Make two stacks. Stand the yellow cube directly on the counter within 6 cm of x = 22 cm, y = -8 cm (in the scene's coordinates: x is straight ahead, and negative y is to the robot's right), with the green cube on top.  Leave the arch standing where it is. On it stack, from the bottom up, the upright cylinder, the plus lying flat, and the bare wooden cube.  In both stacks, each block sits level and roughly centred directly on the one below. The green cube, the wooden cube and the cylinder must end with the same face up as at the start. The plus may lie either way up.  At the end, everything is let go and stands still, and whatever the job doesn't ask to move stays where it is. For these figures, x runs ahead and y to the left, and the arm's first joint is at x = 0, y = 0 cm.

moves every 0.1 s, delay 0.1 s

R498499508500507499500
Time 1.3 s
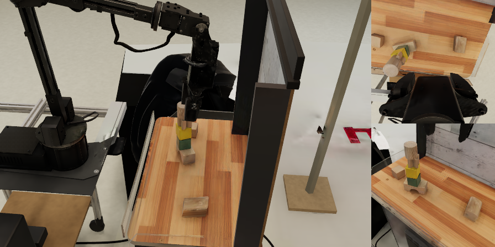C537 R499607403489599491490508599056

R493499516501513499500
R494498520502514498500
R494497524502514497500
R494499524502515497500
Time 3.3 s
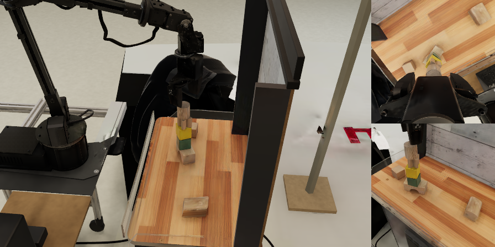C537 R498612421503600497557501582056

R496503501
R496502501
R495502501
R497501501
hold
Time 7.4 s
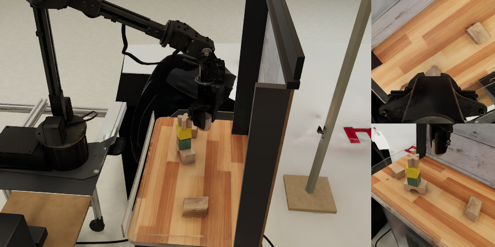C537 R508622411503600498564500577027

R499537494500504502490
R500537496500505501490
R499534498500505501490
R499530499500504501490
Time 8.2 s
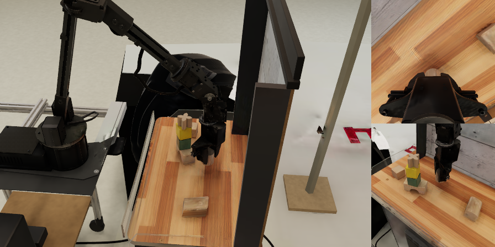C537 R510643408502600498569500573027

R498512500
R499510500
R498511500
R498510500500503500490
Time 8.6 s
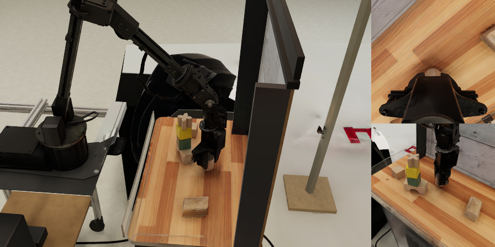C537 R511647408502600498569500573027

R498510500
R498508500
R498506500
R499503500
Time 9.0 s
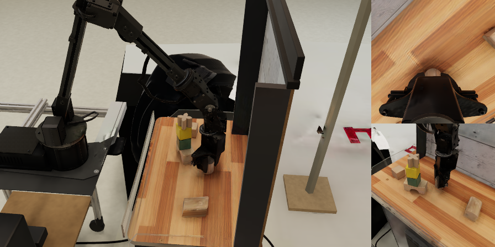C537 R510649408502600498570500572027

R499503500
R498503500
R498503500
hold
hold
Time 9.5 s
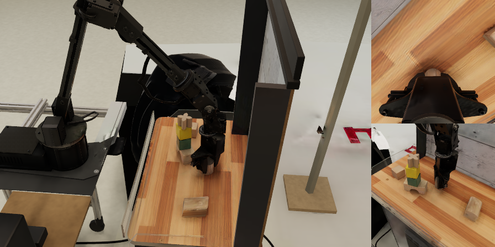C537 R510650408502600498570500571027

hold
R499501500500500500514
R500500500500500500513
R500501500500500500510
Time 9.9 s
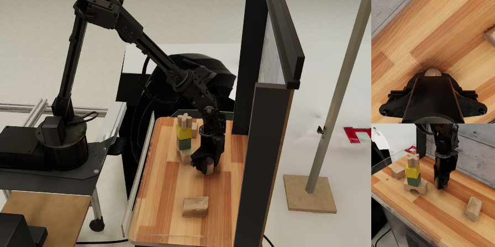C537 R510650408502600498571500571038

hold
hold
hold
hold
R504488500500500500517
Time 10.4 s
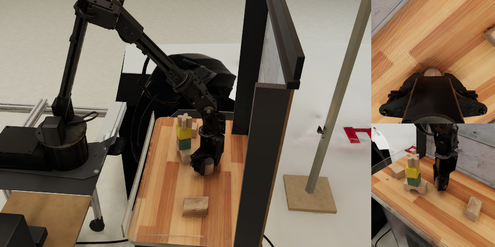C537 R510650408502600498571500571039

R507476499500500500517
R504462504500503500509
R503449508500506498500
R495447513500506498500
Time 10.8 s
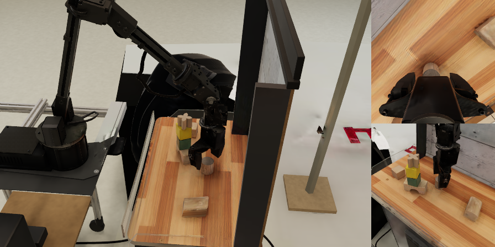C537 R509640408498600498575503566055

R489448516500505498500
R483453522500504498500
R480456524500504497500
R480470522
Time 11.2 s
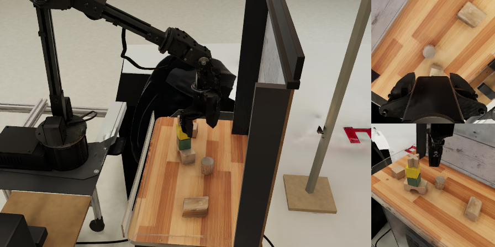C537 R504624413499600498582502557055

R483484518500500499500
R485493513
R486495511
R492500507500499500500
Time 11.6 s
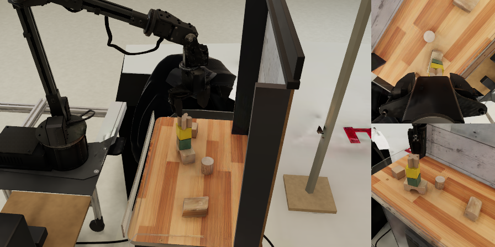C537 R500617419502600498584499555055

R496504503
R497506502
R499506503500500500500
R499507503
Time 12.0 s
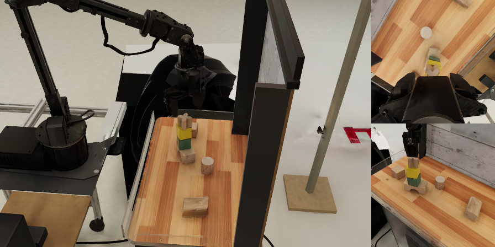C537 R498619420501600498584500554055

R499507502
R498505503
R498502503
R499501502
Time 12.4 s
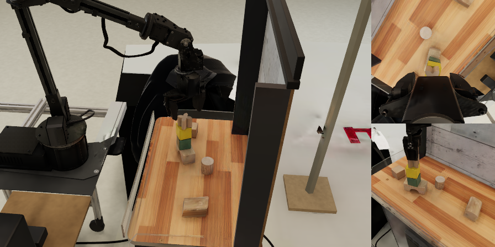C537 R498620420501600498584500554055

R499501503
R499501503
hold
hold
hold
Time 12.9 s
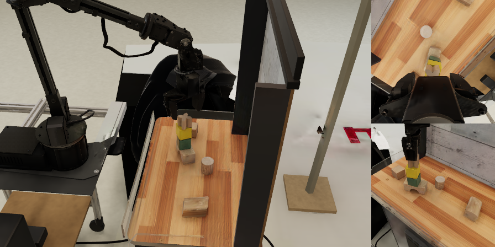C537 R497621420501600498584500555055

hold
R500507500500501500500
R500514500
R499515500500502500500
R499514500
R500510500500501501484
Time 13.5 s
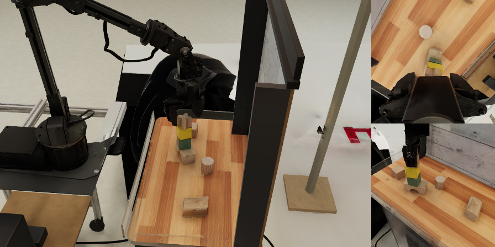C537 R497626421502600498585499553055

R500507500500500501484
R500503500500500500462
R500500500500500500469
R500499500500500500483
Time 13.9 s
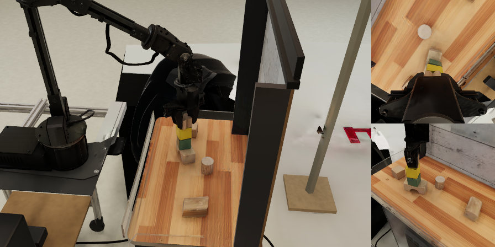C537 R497628421502600498585500553026

R500500499500500500487
R500500500500500500487
R500500500500500500487
R501492499
R501483500
R507483502500501500490
R513484504
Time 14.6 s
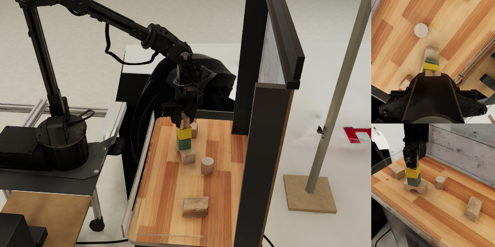C537 R497626421499600498585502553024

R509491503
R503496502
R501498501
R501498500
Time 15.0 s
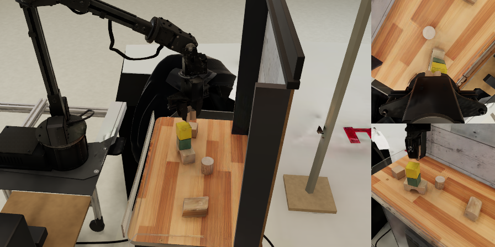C537 R500624421501600498585500552024

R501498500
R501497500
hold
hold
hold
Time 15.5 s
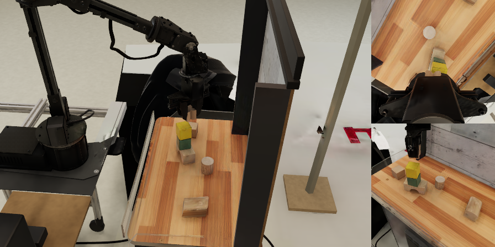C537 R500623421501600498585500552024

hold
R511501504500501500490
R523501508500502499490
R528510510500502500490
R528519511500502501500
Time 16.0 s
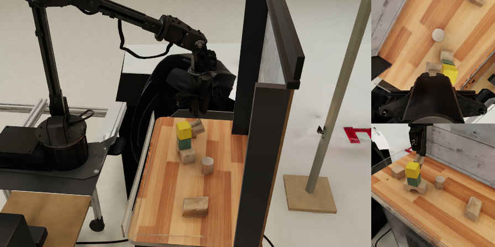C537 R507623424502600498587499550011

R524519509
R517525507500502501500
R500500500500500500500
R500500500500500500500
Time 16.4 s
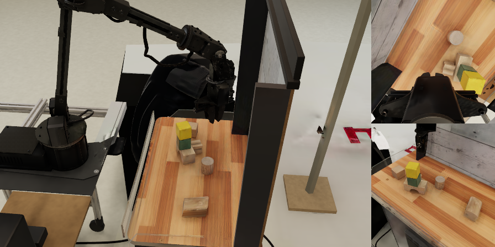C537 R513631426499600498588502548011

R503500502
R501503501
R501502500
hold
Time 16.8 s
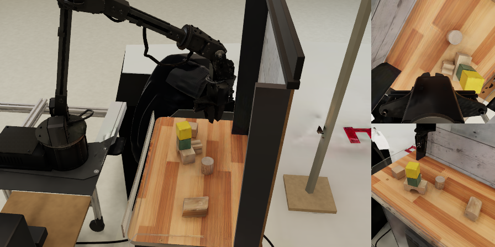C537 R513629426499600498588502548011

R495494497500502499540
R488488494500504499540
R478484490500505499532
R472484487500505499513
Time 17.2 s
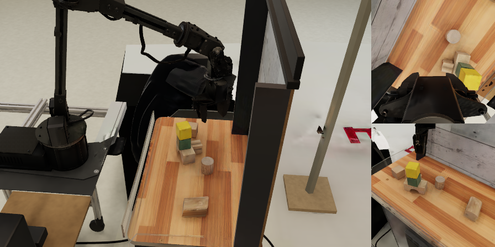C537 R510626426502600498590499545052

R472487486500506500500
R483492491501504500500
R486498492500503500500
R484502492500504500500
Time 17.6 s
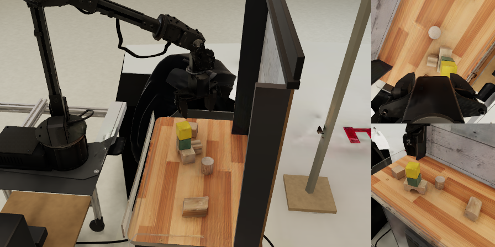C537 R502623423501600498591500541056

R484502493500504500500
R488501494500503499500
R494504495
R498507497
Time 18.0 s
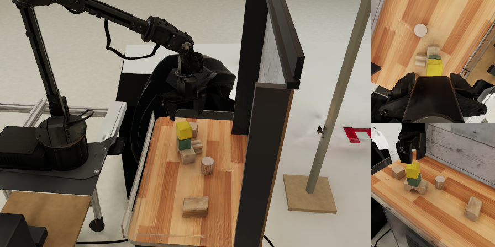C537 R497624422500600498592501539056

R499508497500503500500
R500509497500503500500
R500509497
R498510497500503501500
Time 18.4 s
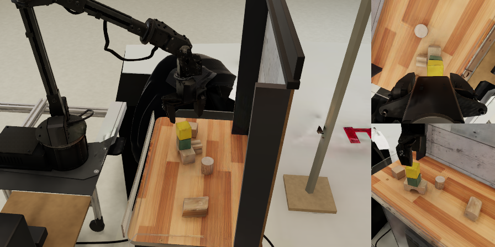C537 R497626422502600498593499538056

R498506497
R499504497
R499503497
R499503497
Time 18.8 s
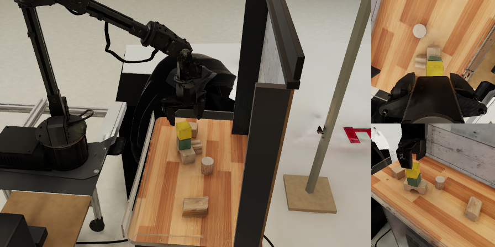C537 R497627422501600498593499536056

R499502497
R500502497
R500502497
R500501498
hold
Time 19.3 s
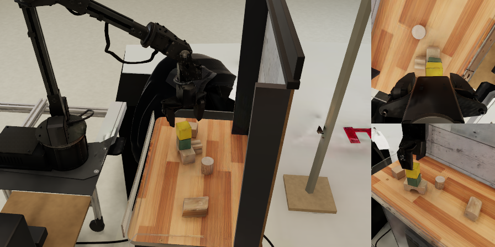C537 R497627421501600498593499536056

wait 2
R499508499
R499516500
R499518500500501500500
R499516500
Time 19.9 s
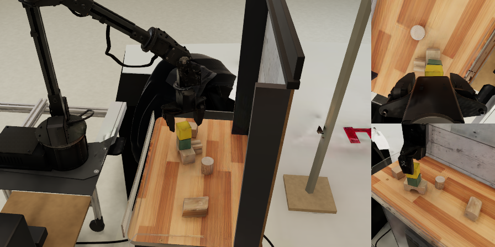C537 R497632421502600498594499535056

R500511500500501501488
R499508500500501501488
R500504500500500500464
R500501500500500500470
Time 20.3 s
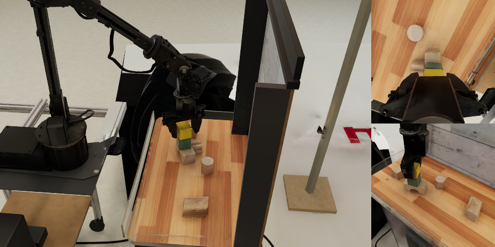C537 R497636421502600498594499534032

R501500500500500500483
R501500500500500500487
R500500500500500500487
R501499500500500500487
R502491501
R504483501
R501483496
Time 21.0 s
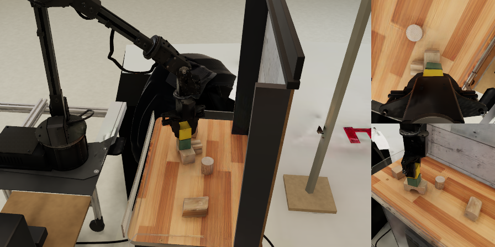C537 R496635421500600498594501534028

R501484490
R500488493
R501493498
R501496500
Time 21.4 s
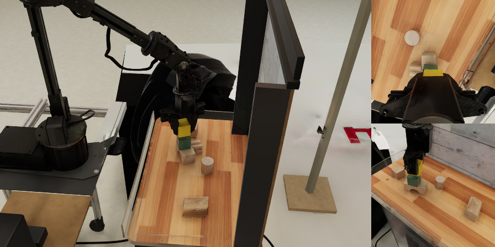C537 R496632419500600498595501533028

R501496500
R500496500
R501496500
R501497500
hold
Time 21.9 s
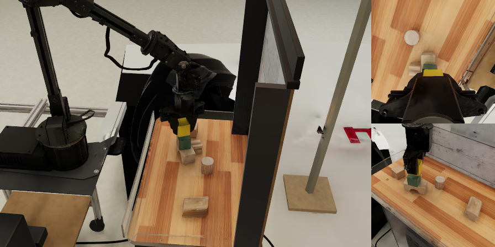C537 R496631418500600498594501533028

hold
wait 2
R495500491
R489501482
R489505473
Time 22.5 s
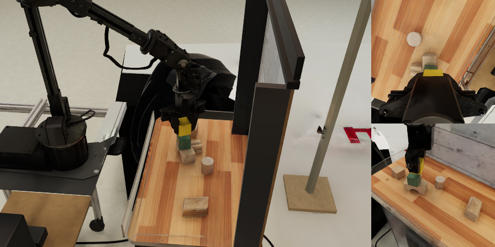C537 R496630417501600498594500535028

R489511468
R490514465
R490517467500501500490
R490519469
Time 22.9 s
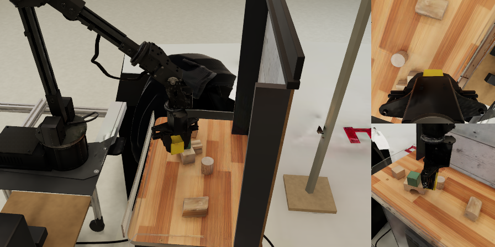C537 R493633404501600497593500536028

R488521470
R491514482501503501490
R493516487
R495519487
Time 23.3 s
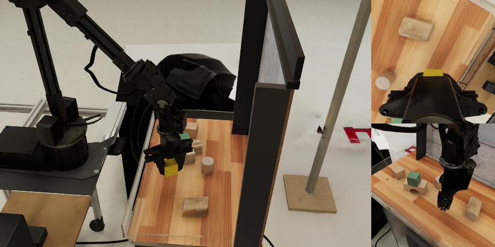C537 R490639393503600497593498536028

R493521486
R494517490
R495513493
R496513497
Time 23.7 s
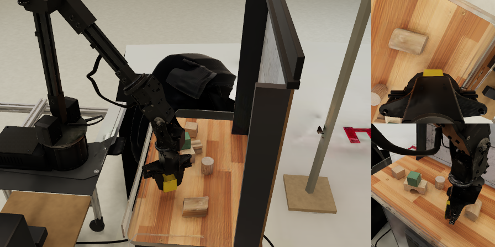C537 R489644388502600497593499536028

R497512500
R497512501
R498511501
R497511501
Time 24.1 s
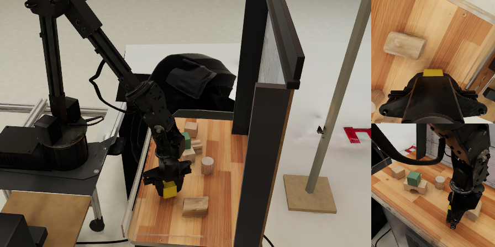C537 R489647387502600497594499535028

R497511501
R497509501
R497507502
R497504502
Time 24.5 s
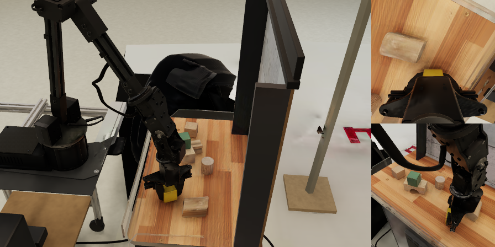C537 R490650387502600497594499535028

R497504501
R497504502
R498503502
R498502501
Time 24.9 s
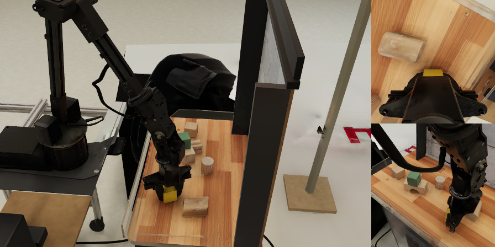C537 R489650387501600497594499535028

R499502501
hold
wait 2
R500500500500499500514
R500500500500499500513
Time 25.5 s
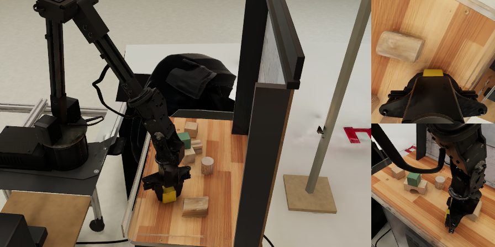C537 R489650388501600498594500535030

R499500500500500500509
hold
hold
hold
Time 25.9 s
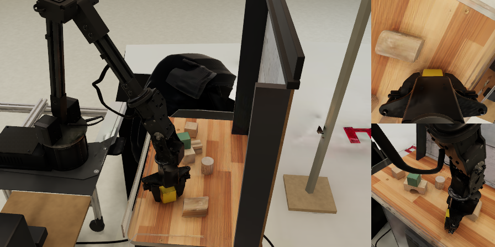C537 R489651388501600498594500535040

R503487499500500500516
R507473497500500500516
R509464511499501499509
R513460524499502497500
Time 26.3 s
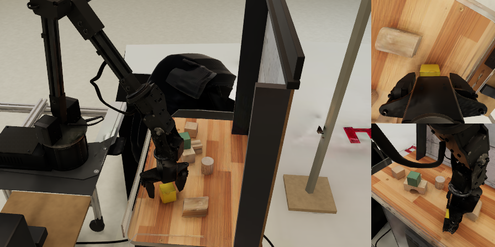C537 R488646388498600499594502534055

R512467532499501498500
R513474534
R510479534500499499500
R510482535500500499500
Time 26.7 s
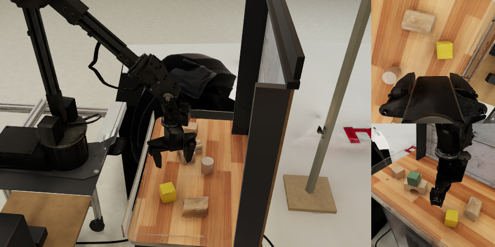C537 R492635399499600499596501529055

R509485536
R508486536499500499500
R506490522
R504497518
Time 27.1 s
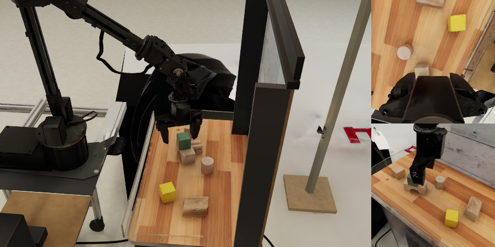C537 R495631412500600499596500526055

R503500519
R504501521
R504502518500500500500
R502501511
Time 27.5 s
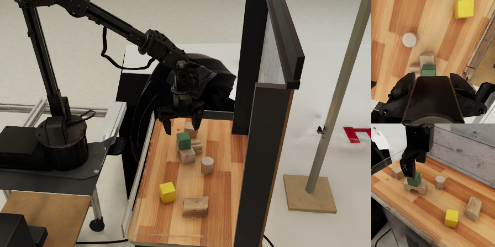C537 R496631418500600499597500526055

R502503506
R501506504
R501507504
R500507503
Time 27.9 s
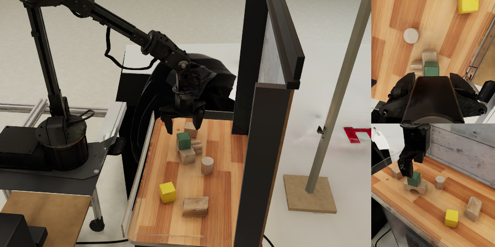C537 R496632420501600499597500526055

R500506503
R499507503
R499506502
R499503502
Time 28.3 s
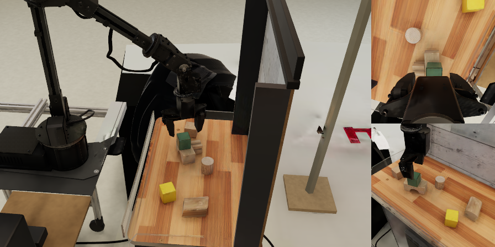C537 R497634421502600499596499526055

R499501502
R499501502
hold
R500500502
hold
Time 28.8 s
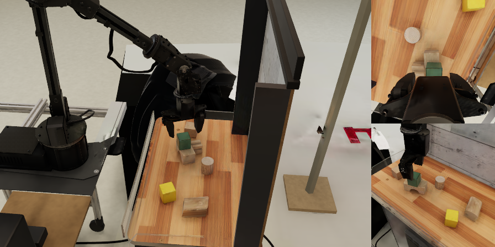C537 R497635421501600499597499526055

hold
hold
R499508500499501500500
R499515500
R498518500500501501500
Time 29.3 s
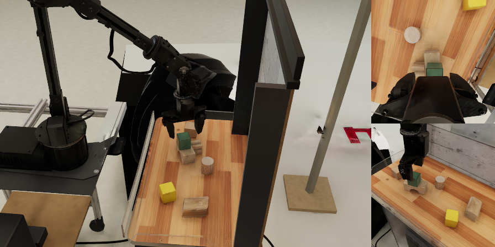C537 R497638421502600499597498525055

R499516499
R500511499500501500488
R500508499500501500488
R500504499500501500464
